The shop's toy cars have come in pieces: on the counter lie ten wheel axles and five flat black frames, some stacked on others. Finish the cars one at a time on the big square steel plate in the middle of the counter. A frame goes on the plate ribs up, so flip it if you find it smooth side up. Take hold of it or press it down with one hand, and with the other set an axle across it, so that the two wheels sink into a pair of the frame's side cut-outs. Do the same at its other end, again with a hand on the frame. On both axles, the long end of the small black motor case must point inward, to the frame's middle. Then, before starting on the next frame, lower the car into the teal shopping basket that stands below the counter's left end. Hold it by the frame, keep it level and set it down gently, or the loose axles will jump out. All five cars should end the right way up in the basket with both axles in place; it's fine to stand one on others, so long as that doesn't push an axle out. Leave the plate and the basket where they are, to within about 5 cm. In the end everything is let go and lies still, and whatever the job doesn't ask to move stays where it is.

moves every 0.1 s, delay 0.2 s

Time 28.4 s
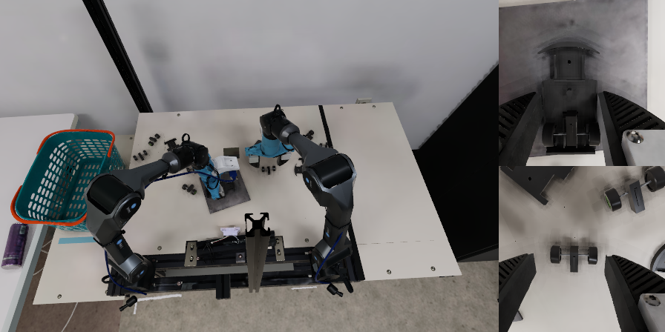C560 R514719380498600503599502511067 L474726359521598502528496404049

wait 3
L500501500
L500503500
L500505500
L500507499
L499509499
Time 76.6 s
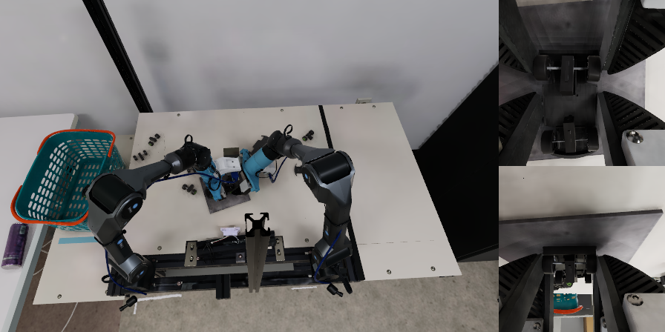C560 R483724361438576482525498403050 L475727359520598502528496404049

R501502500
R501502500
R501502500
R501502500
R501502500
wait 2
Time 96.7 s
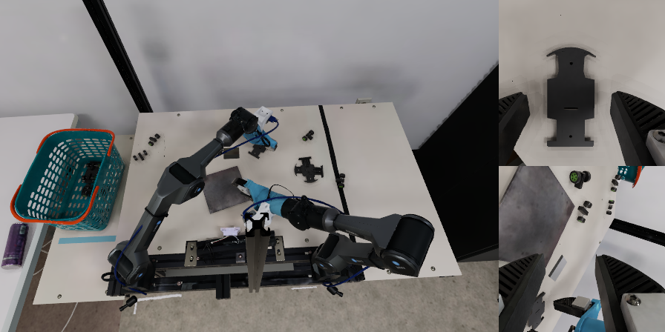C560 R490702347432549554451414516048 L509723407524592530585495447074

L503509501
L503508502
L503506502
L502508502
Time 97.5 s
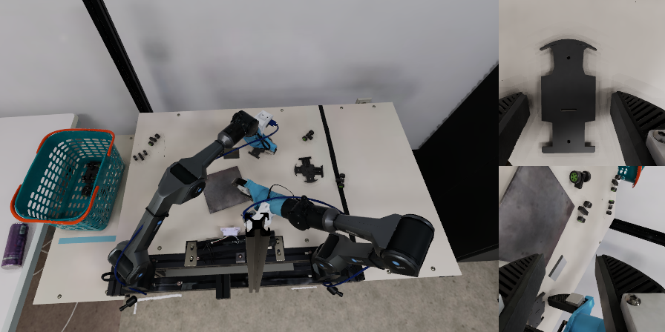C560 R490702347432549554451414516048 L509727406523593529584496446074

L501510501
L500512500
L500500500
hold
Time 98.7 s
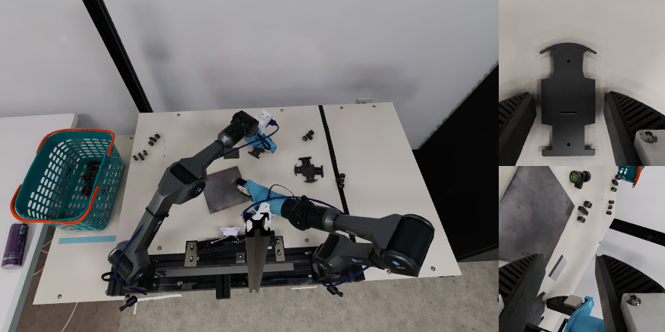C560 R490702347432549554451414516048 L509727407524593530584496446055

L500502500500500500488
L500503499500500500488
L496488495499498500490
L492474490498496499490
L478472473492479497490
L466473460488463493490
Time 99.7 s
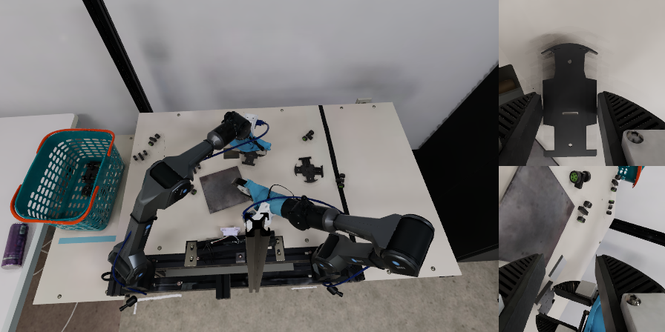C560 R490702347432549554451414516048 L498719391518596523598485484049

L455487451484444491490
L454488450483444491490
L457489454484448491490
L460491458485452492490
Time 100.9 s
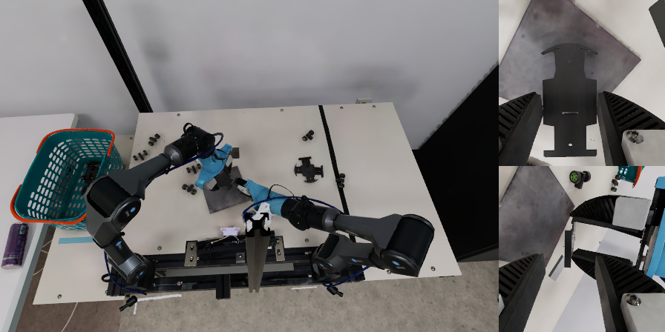C560 R490702347432549554451414516048 L474712360516598508553485583049

L495499499
L495499499
L495499499
L496500500
L497500500
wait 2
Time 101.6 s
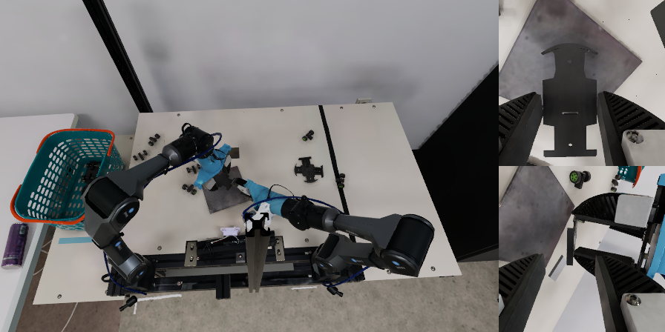C560 R490702347432549554451414516048 L473712360516598508552485584049

hold
R494502505499500500500
R488505510
R482505514498501500500
R479502517
R480503517
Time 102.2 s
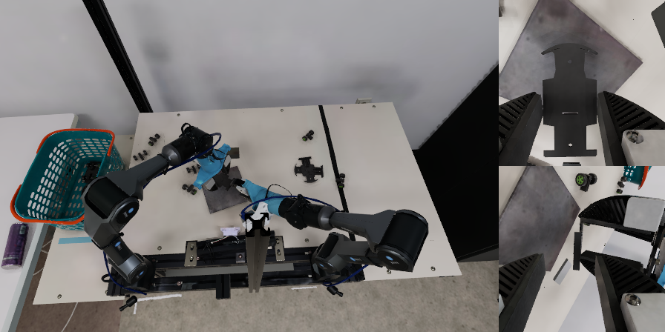C560 R488705348433552552449416518048 L473712360516598508552485584049

R481505516
R484505513
R486503511
R490498507
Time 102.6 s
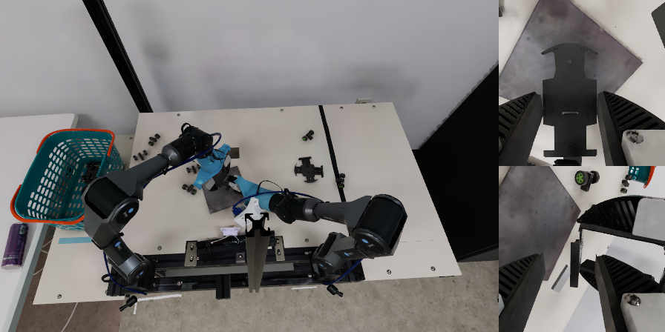C560 R483709352434553552448417520048 L473712360516598508552485584049

R494495505
R496494504
R496494503
R497494503
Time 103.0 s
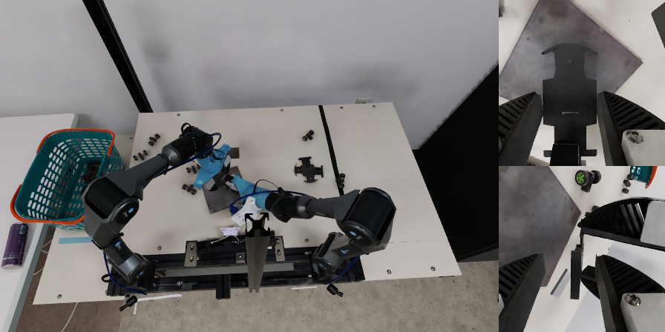C560 R481710354433553552449416519048 L473712360516598508552485584049

R497494503
R497494503
R497494503
R497494503
R497494503
R497494503
R497494503
R497494503
R497494503
R497494503
R498496502
R499498501
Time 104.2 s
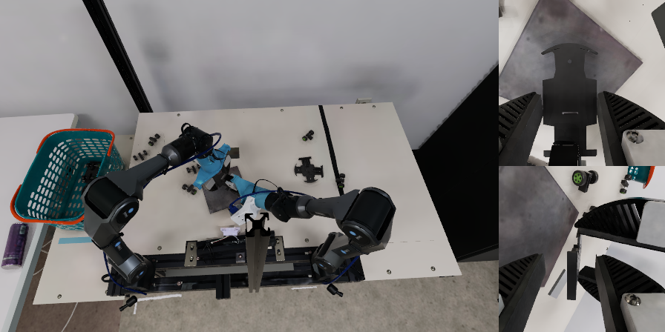C560 R480710354433552553449416519048 L473712360516598508552485584049

hold
hold
R500499501500500500460
R500499501500500500460
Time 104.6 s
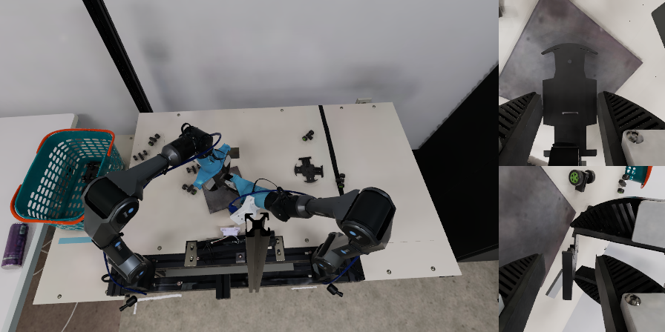C560 R480709354433552553450416518048 L473712360516598508552485584049

R500500501500500500465
R500500500500500500484
R501500500500500500492
R501501500500500499493
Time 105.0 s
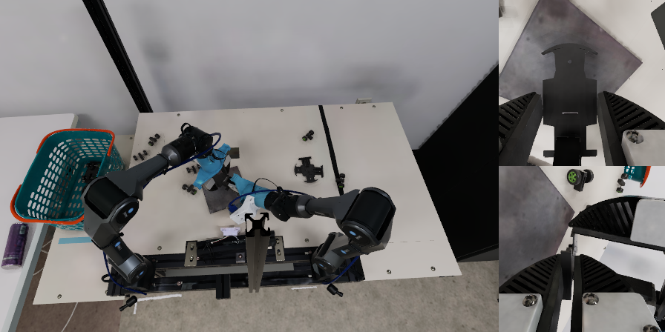C560 R480709354432551553451415519008 L473712360516598508552485584049

R501501500500500499493
hold
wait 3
L500501500500500500540
L500501500500500500540
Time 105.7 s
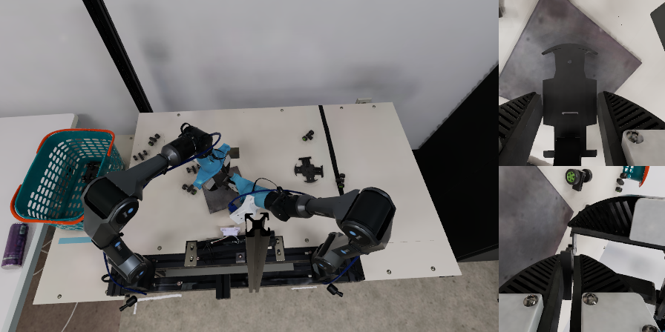C560 R480709355432551553451415519007 L473712360516598508552485584049

R501502499 L500501500500500500530
R501502499 L500500500500500500510
hold
hold
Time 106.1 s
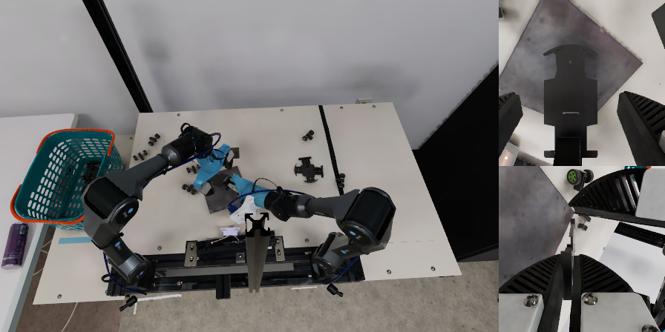C560 R480709355432551553450415518007 L473712360516598508552485584087

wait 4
R500501499492505507493
R500501500484511513493
R500500499471521524493
R500500499462527531493
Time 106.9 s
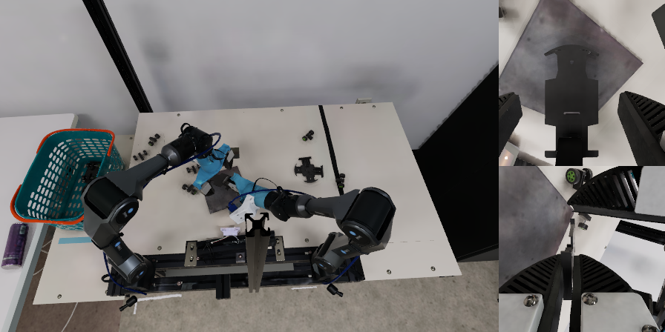C560 R480709355433551553454415524007 L473712360516598508552485584088

R500501500455532537493 L501502500
R500500500453534540493 L501504500
R500499500452534541493 L501506500
R499499500452534541493 L501507501
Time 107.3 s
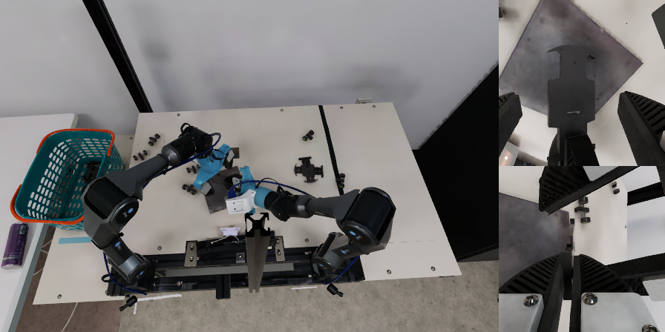C560 R479708355433552553494425566007 L473712360516598508552485584088

R499499499452535541493 L502506502
R499499500453534540493 L502504502
R499499500453534540493 L502503502
R499498500452535541493 L501504502
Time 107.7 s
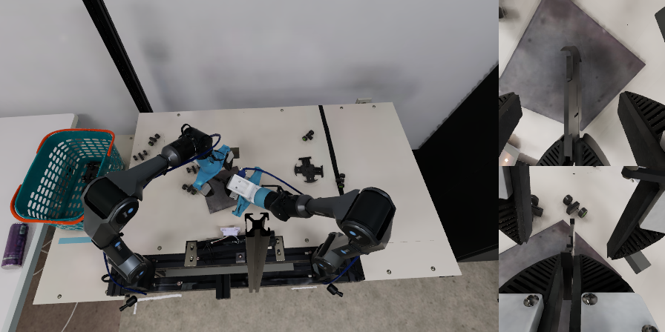C560 R479708355432552552549479585007 L472713360516598508552485584088

R499498500452535541493 L501504502
R499498500452534540493 L501504502
R499498501455533539493 L502504501
R499498500457531537493 L502503501
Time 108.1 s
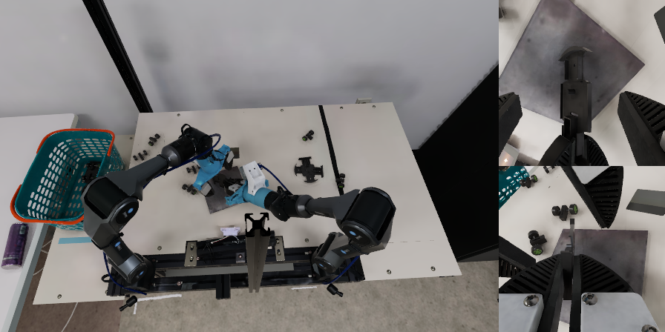C560 R480707356432551552573545551007 L473713360516598508552485584088

R499497501465526530493 L501503501
R499497501471521525493 L501503501
R499497501484512515493 L501503501
R499497501492506508493 L501503501
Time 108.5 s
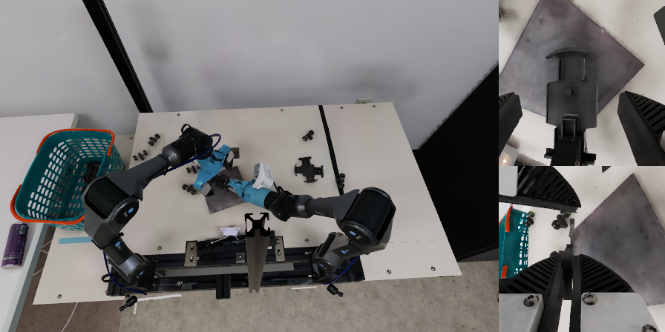C560 R480708356432551553557582495007 L473713360516598508552485584088

R499497501499501502493 L501503501
R499497501 L501502501
R499497501
R499497501
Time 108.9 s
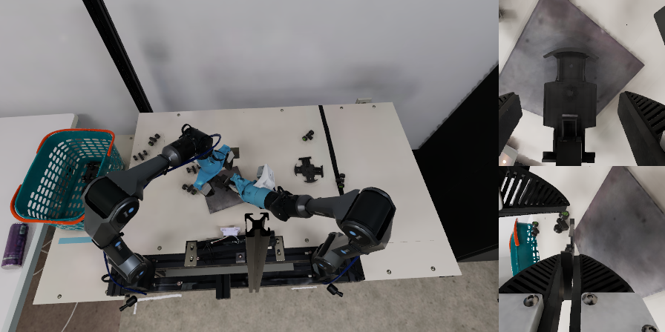C560 R480708356432551553549585481007 L473714360516598508552485584088

R499497501
R499497501
R499497501
R499497501
R499497501
R499497501
R500498501
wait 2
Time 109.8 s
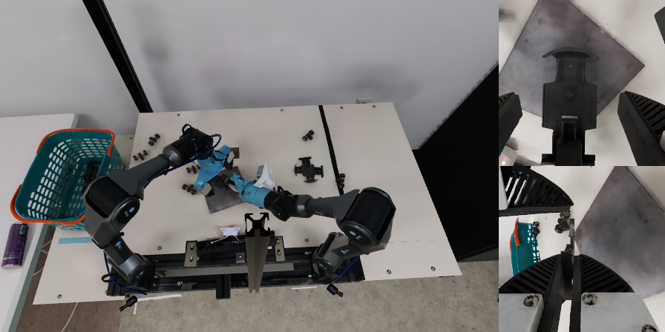C560 R480707356432551553549585481007 L473714360516598508552485584088

hold
hold
hold
hold
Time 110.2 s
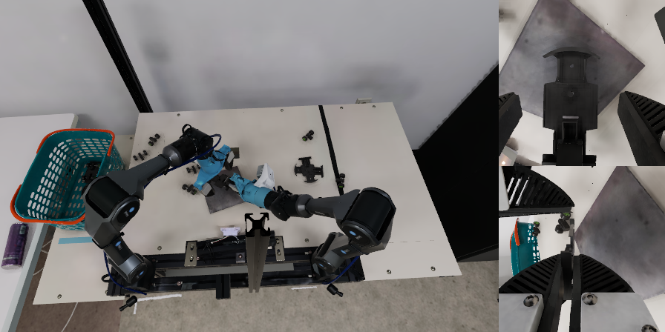C560 R480707357432550553549585482007 L473714360516598508552485584088

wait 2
L502500499497501496485
L504501498494503492485
L505501498493505488490
L505501498493505486500
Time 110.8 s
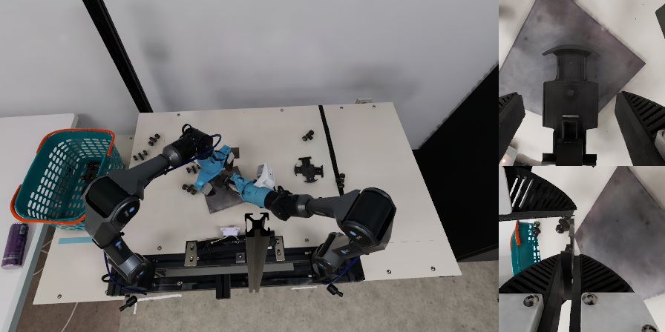C560 R480707357432550553549585482007 L474714360518598506552485584078

L503501497495504490500
L502501498497502495500
hold
hold
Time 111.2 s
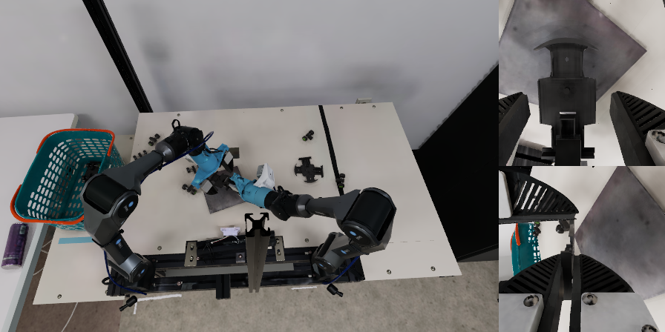C560 R480707357432550553549585482007 L475714360531595499553483583073

L500500498500501500464
L500500498500501500464
L500500499500501500476
L500500500500500500488
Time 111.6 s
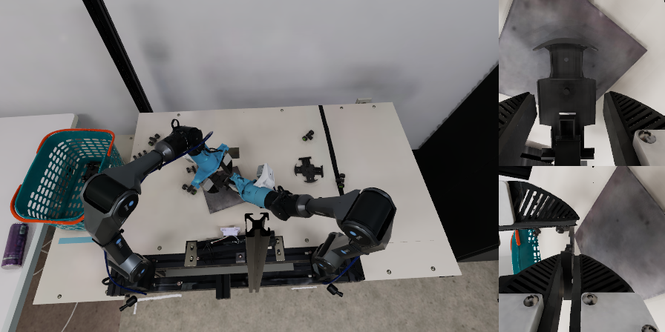C560 R480707357432550553549585482007 L475715360531595499553484583055

L500500500500500500488
L500500499500500500488
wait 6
R500500500500500501525
R500500500500500501525
R500500500500500500519
hold
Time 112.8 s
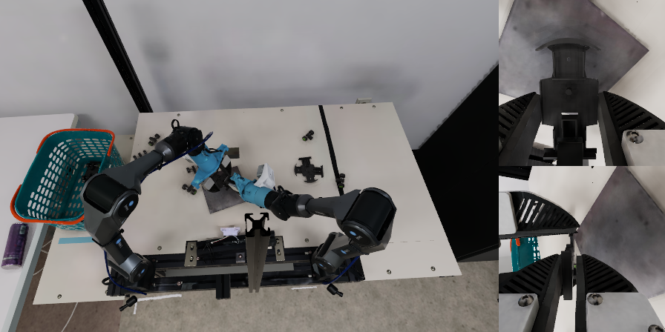C560 R480707357432550553549585482020 L475715359531595498553484583049

hold
hold
hold
hold
hold
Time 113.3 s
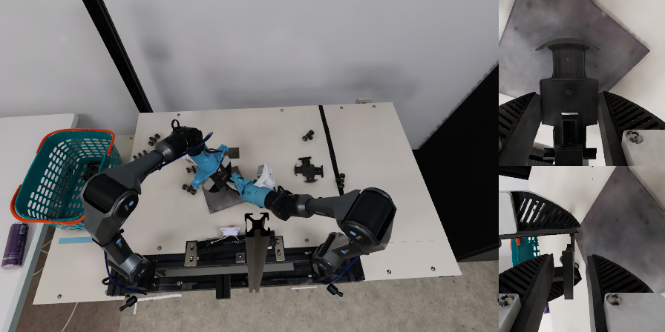C560 R480707357432550553549585482030 L475715359531595498553484583049

R507495494
R514490489
R520488484
R523490481
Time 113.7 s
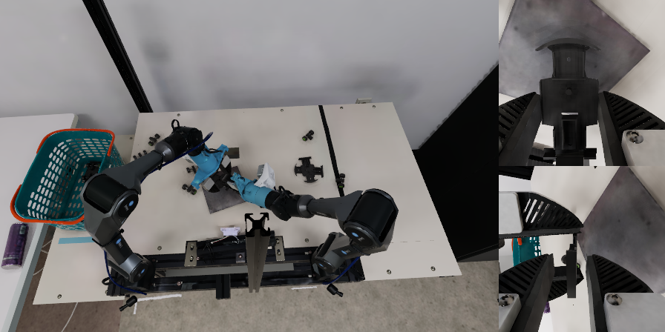C560 R481705356431549553548586483030 L475715359531595498553484583049

R534498492503498488500 L497506500505501512490
R546506504507496478500 L494512499510502524490
R562513512512493463500 L491518499514502534490
R573515514515489454500 L488522501515501539490
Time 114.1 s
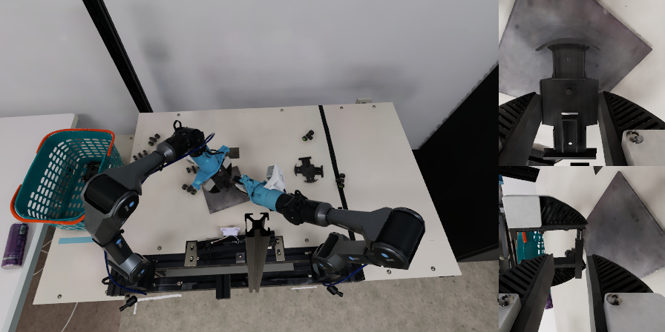C560 R489700353433551554552584485030 L475716358526597500555485582049

R575513512514484450500 L488522502511500530490
R553508507509486463500 L489514503506499518490
R552507504506483463500 L491512504504499510490
R557507504502480462500 L492511504502499507490
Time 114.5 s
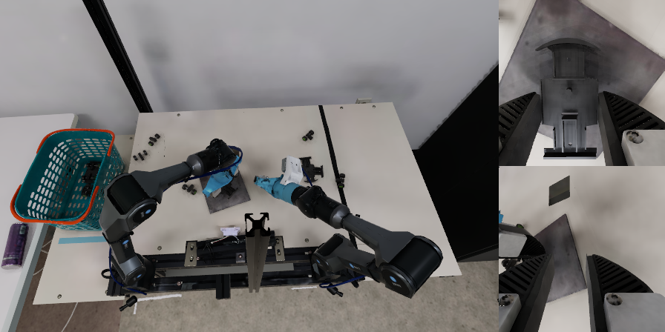C560 R510704358454568557584553505030 L474722357493599513561494579049

R566508505500475457500 L493512503501499505490
R564509503495470460539 L495510501500499504490
R561511503491468463539 L495507501
R559512505487465468526 L495505501
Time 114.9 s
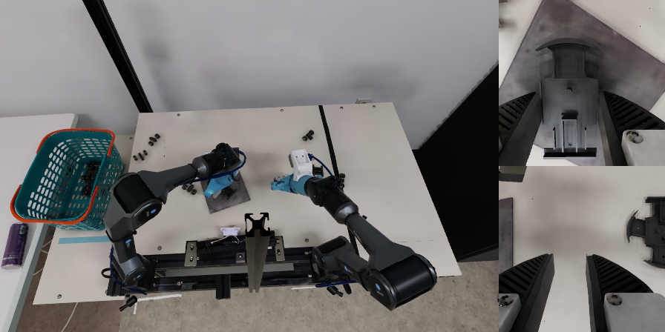C560 R529706360473581553595513528037 L473724358487598515561496579049

R559513506485463472507 L496504502
R562512508484461479500 L496504502
R563511509484460484500 L496504501
R567511508485459490500 L496504502
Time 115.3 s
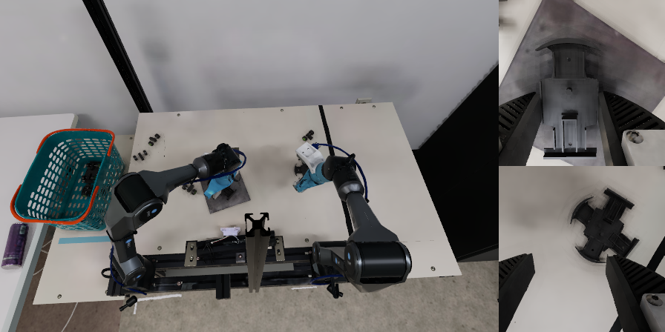C560 R549709363488593535577486562069 L473724358487598515560496580049

R570512506485458495500 L496504502
R558518503486465500500 L496504502
R544523499486473504500 L496504502
R522519496489485505500 L496504502
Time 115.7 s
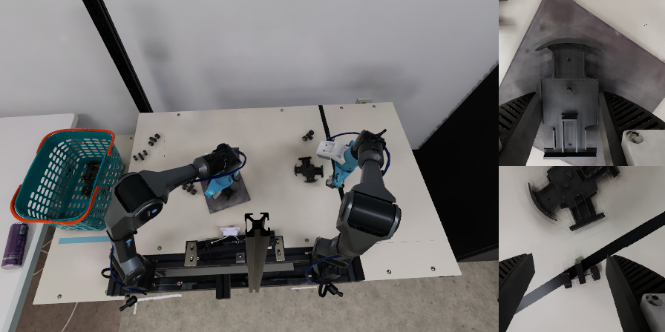C560 R572712368489598517540489591069 L473725358487598514560496580049

R509511495493493504500 L496503501
R501505495496498502500 L497501501
R500503495497500502500 L498501500
R500503495497501502500
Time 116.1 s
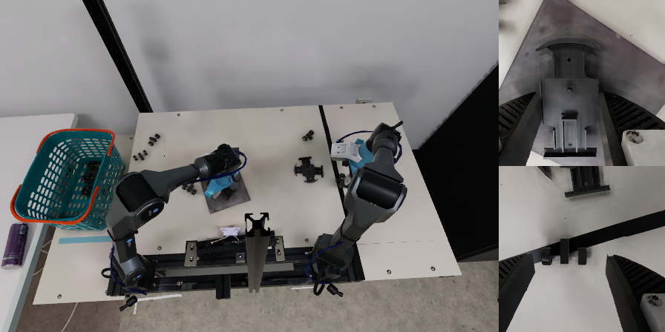C560 R580717368484599506523498597069 L472725359485598515561497580049

R499503495497501502500
R499503496497501502500
R499503496497501502500
R499503496497501502500
R499503496497501502500
R499503496497501502500
R499503496
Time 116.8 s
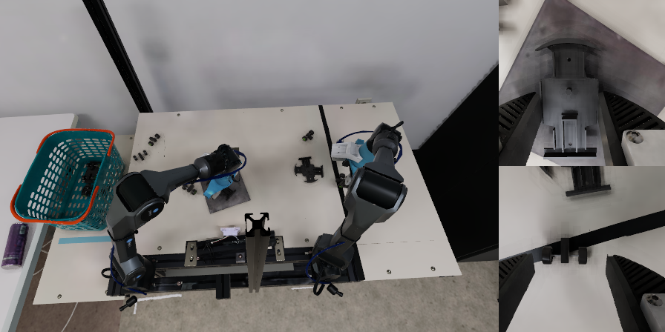C560 R581717368484599506523498597069 L472725359485598515561497580049

R499502498
hold
hold
hold
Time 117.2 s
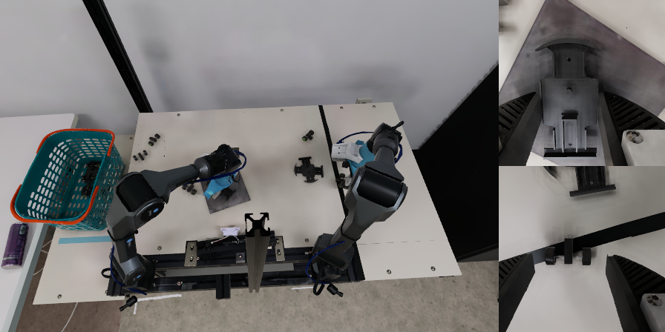C560 R580718367483598504523500597069 L472726359485598515561497580049

L500501500
L500504500
L500505500
L500506500
L501506501
L500500500
L500500500
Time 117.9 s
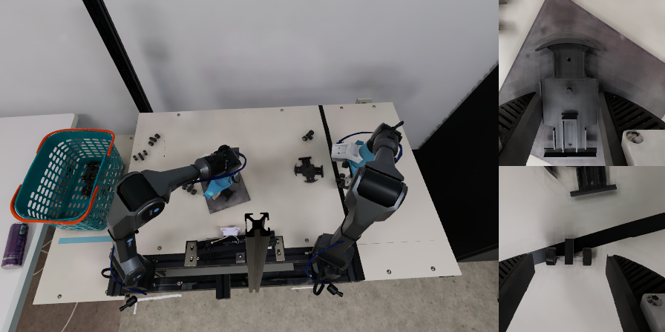C560 R580718367483598503523501597069 L471727358484598514560498580049

L500500500
L501499500
L501498500
L501497500
L501496499
L501495499
L501496499
R501509499 L501496499500500499514
R501518498498500500500 L501496499500500499507
R501521499 L501496499
R501520499 L501496499
R501513500 L501496499500500499480
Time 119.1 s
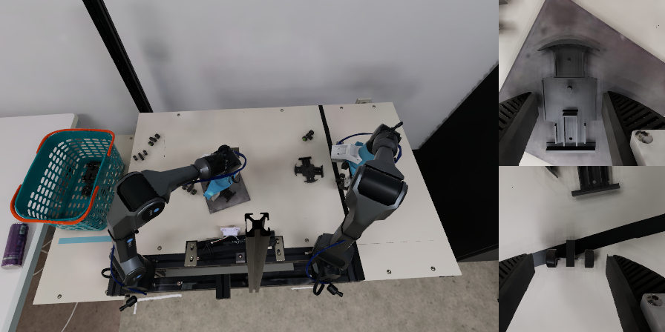C560 R580720367482598502523502597069 L471727358484598514560498580057

R501507499 L501496499501500499480
R501504500 L501496499500500500488
R500503500 L501497499500500500488
R500503500 L501498499500500500488
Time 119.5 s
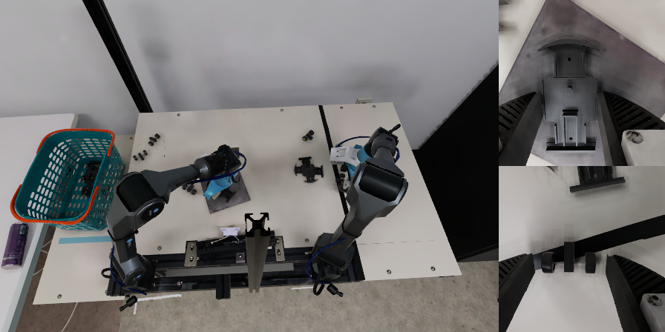C560 R581724367482598501524503597069 L471726358485598515560498580049

R501503500500500500471 L501498499
R501503500501500500471 L501498499
R500503500501500500482 L501498499
R500502500501500499491 L501498499
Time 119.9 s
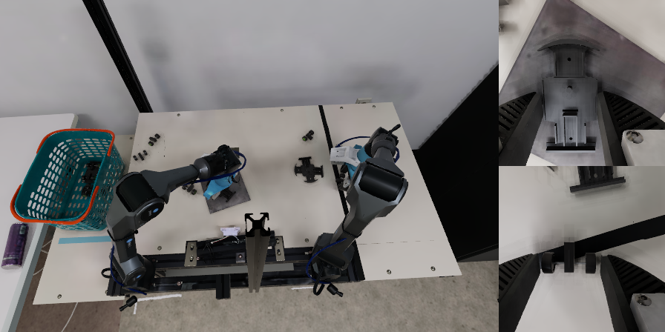C560 R581724367482598501524503597054 L471726358485598515560498580049

R500502500501500499491 L501498499
R501503500501500499491 L501498500
R501503500
R501502500
R500485500503500499490 L501498501
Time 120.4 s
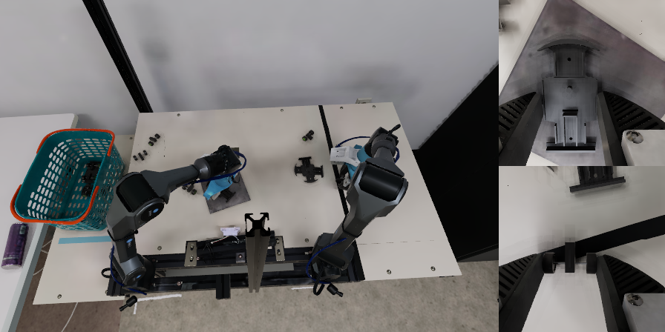C560 R581724367482598501524503597050 L471726358484598514561498580049

R500467500505500498490 L501498501
R479466498509502496490
R458472497511505494490
R438486493514508495490
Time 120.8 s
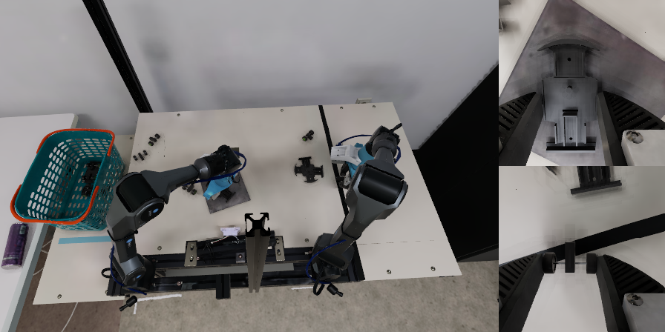C560 R580719367483599504524500597050 L471726358484598514561498580049

R431495491516511497490
R432498489519512500490
R432497489521513504490
R433497489523512509490
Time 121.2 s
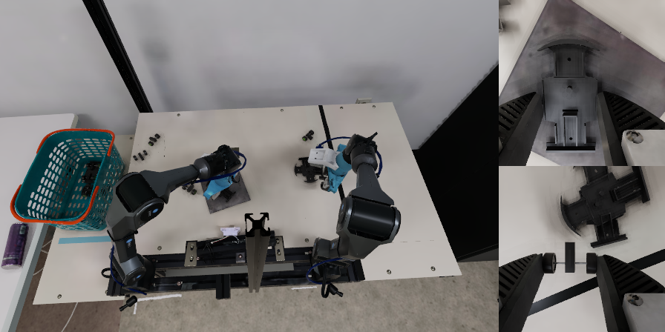C560 R560714362488598518531487594050 L471726358484598515560498580049

R432496491524512514490
R431495495523511521490
R429493499521509527490
R427491500516507533490
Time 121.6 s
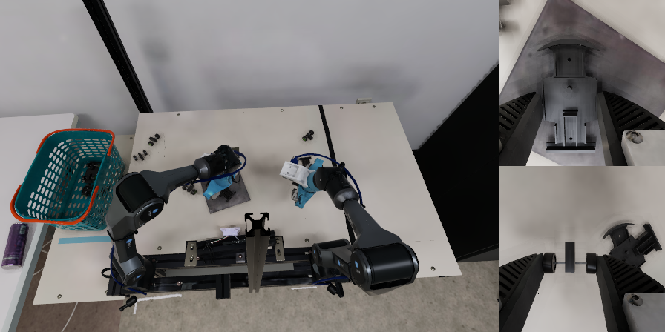C560 R536715356481590539544472585050 L471726358485598515560498580049

R425490500512506537490
R424489497508502537490
R424490494504500537490
R426491489503498533490
